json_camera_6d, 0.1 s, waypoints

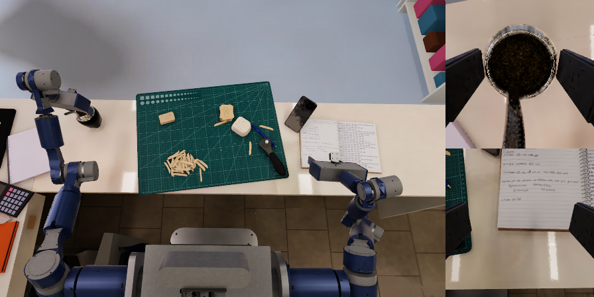R 366 46 1061, -3 -22 98, 100 6 4, 86. L -538 -146 1105, 3 13 99, 98 17 -6, 63. Camera 1127, 2 -34 -94
{"right": {"position": [0.366, 0.046, 1.061], "rotation": [0.067, -0.974, -0.217, 0.997, 0.060, 0.040], "gripper": 0.086}, "left": {"position": [-0.538, -0.146, 1.105], "rotation": [0.180, -0.976, 0.124, 0.983, 0.175, -0.057], "gripper": 0.063}}

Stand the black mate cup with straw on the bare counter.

{"right": {"position": [0.365, 0.046, 1.061], "rotation": [0.067, -0.974, -0.218, 0.997, 0.060, 0.042], "gripper": 0.086}, "left": {"position": [-0.580, -0.139, 1.107], "rotation": [0.171, -0.980, 0.105, 0.985, 0.168, -0.039], "gripper": 0.040}}
